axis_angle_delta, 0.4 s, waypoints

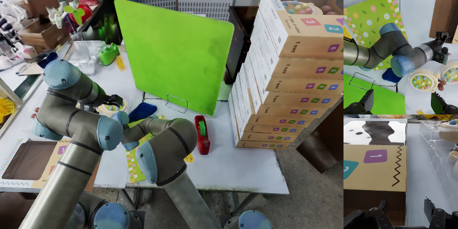R 417 535 56, -4 76 -64, 100 5 -1, 62. L 373 308 419, 46 -1 -89, 0 100 -1, 87. Camera -131 14 997, 62 5 -78, 5 -100 -2

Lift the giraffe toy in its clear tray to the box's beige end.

right position: 0.3 -2.9 2.8; rotation: 0.76 -0.64 -0.04 0.1; gripper: 8.8
